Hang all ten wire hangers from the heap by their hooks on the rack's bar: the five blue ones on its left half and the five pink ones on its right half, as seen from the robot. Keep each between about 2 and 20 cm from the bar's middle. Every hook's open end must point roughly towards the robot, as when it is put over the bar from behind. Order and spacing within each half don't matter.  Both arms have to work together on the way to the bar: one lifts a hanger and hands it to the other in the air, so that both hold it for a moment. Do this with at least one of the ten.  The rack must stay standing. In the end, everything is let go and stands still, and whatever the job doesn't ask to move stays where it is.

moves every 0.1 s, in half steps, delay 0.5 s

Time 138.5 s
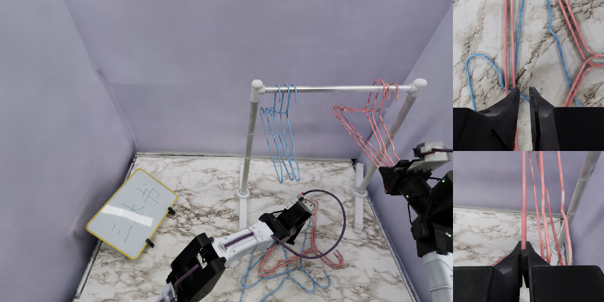C546 R611629356498510599600492503003 L561711346544575549575500434015

R494514504 L491500514
R494514504 L491500516
R494514504 L491500514
R496512504 L492500510
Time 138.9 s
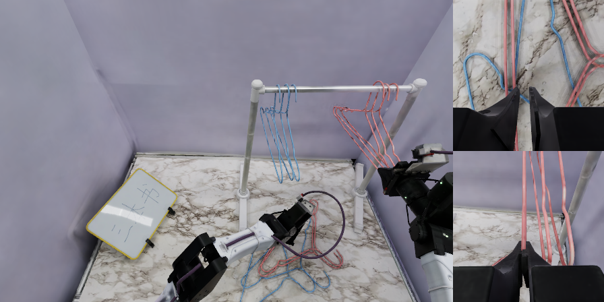C546 R611629357498509600600492503003 L561713346543576549575500434015

R498508504 L496502504
R498508504
R498506504
R498506504
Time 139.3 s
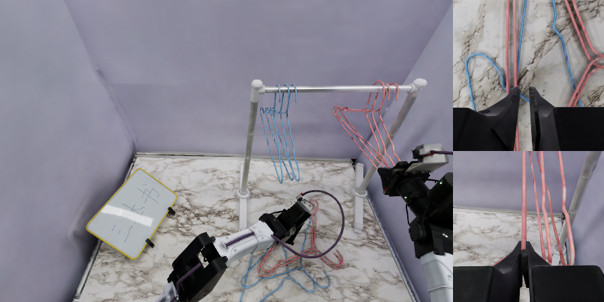C546 R611630357498510599600493503003 L560712348543576550576500435015

R498504504
R500504504
R500504502
R500504502
